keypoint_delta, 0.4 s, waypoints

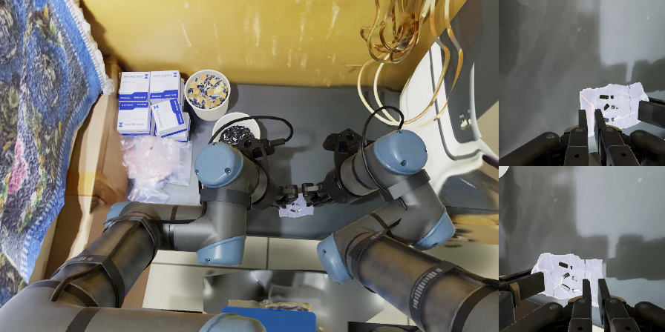R 119 967 245, -38 93 -3, 92 38 5, 8. L 47 969 240, 37 93 2, 93 -37 5, 8. Camera 1014, -2 95 32, 100 2 0

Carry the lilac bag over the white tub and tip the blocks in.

R418411590507504517492497517 L419410590491503516505497518
